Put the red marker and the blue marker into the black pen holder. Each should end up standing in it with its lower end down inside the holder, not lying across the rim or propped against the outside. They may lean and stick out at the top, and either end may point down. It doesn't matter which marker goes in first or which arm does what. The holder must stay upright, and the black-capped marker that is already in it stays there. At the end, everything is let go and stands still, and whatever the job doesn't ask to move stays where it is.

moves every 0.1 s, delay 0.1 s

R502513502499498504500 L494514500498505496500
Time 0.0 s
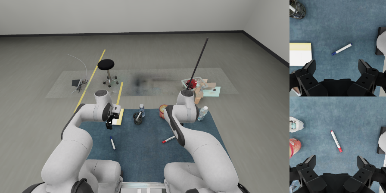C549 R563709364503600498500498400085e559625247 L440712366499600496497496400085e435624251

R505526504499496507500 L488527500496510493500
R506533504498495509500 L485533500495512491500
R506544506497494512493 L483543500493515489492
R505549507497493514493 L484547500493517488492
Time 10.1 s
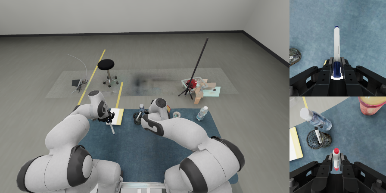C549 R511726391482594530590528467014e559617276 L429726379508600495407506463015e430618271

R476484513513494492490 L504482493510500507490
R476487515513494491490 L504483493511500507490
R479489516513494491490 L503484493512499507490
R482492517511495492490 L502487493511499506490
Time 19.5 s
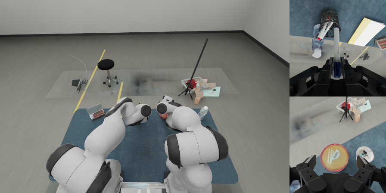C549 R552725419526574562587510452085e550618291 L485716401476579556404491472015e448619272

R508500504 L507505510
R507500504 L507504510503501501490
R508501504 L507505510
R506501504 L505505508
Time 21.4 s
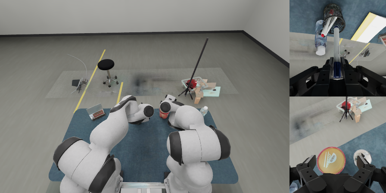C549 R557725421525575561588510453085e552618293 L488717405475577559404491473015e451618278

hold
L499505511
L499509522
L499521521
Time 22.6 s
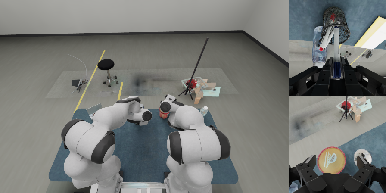C549 R556725421524575561587510453085e552618293 L486737409477576560404491474015e447619300

L497533501
L499524501
L499521501
L499517502
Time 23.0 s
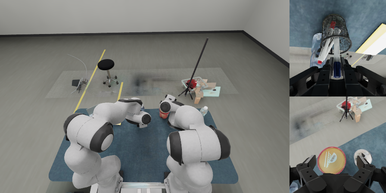C549 R556725421524575561587510453085e552618293 L486746408477577560404492474015e444620309

L498515502501499503490
L497514501501499503490
L498513501501499503490
L498512500
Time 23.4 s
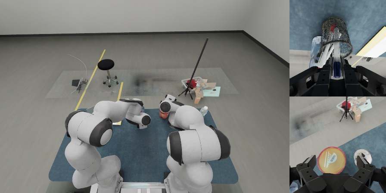C549 R556725421524575561587510453085e552618293 L486750408477577560404492474015e442622313

L498512501
L498511501
L498510501
L497507501
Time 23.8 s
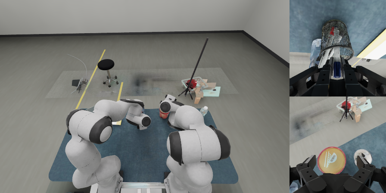C549 R556725421524575561587510453085e552618293 L486753408477577560404492474015e441623317

L497504502
L497502502
L496501502501499503490
L496501502501499503490
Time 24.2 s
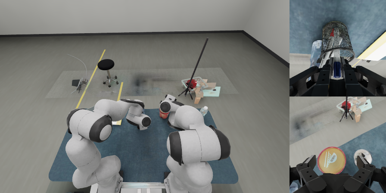C549 R556725421524575561587510453085e552618293 L486755408478577560404493473015e441623318

L496501502501499503490
L496501501501499503490
L496501501501499503490
L496501501501499503490
L496501501501499503490
L496501501501499503490
L497501501
L498501501
hold
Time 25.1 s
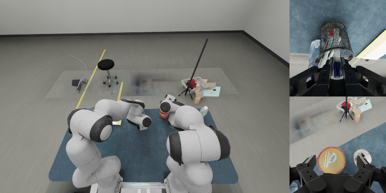C549 R556725420525575561587510453085e552618293 L485755408476576560404491473015e441624318

L499501501500500500515
L499500501500500500515
L500500500500500500515
L500500500500500500508
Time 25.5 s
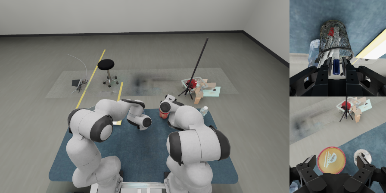C549 R556725420525575561587510453085e552618293 L485755408475576560404490472026e441624318

hold
hold
hold
hold
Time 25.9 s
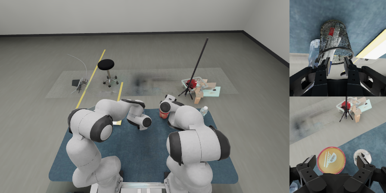C549 R556725420525575561587510453085e552618293 L485755408475576560404490472030e441623318

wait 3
L503487491
L507473482
L511455472499500500530
L512440464500501501530
L509430460501502502540
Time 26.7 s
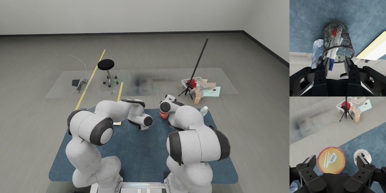C549 R556725420525575561587510452085e552618293 L489750406476578558405492471037e444622312

L504425459503502503540
L498443468504502503536
L492462479505502503527
L489481487503502502519
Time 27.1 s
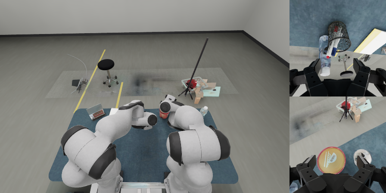C549 R556725420525575561587510452085e552618293 L494733397475577559405491471070e451618288

L489495492500501500511
L492501494
L495502495
L497501495
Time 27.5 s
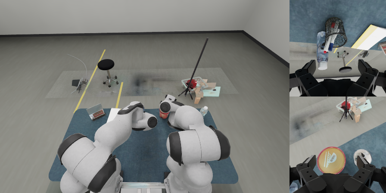C549 R556725420525575561587510452085e552618293 L492730396474575561405490471085e452618280

L498501495
L498500495
L498500495
L498500495
L498500495
L498500495
L497500496
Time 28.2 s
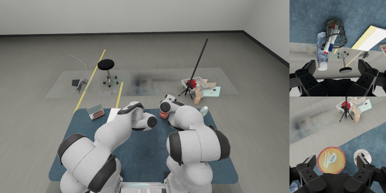C549 R556725420525575561587510452085e552618293 L492730395474576560405491471085e452618280

L496498498
L497498499
L498498500
L498499500
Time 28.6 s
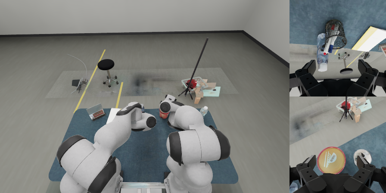C549 R556725420525575561587510452085e552618293 L491730394475576560404491472085e452619278

hold
hold
hold
hold
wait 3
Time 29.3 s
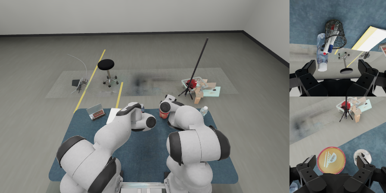C549 R556725420525575561587510452085e552618293 L491730394475576560404491472085e452619278

hold
hold
hold
hold
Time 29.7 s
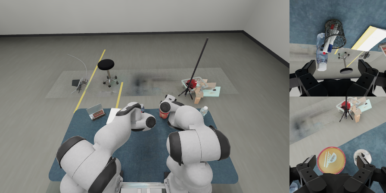C549 R556725420525575561587510452085e552618293 L491730394475576560404491472085e452619278

hold
hold
hold
hold
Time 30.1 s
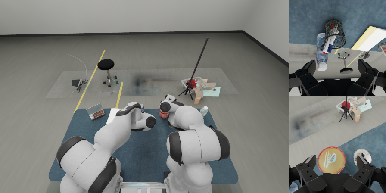C549 R556725420525575561587510452085e552618293 L491730394475576560404491472085e452619278

done
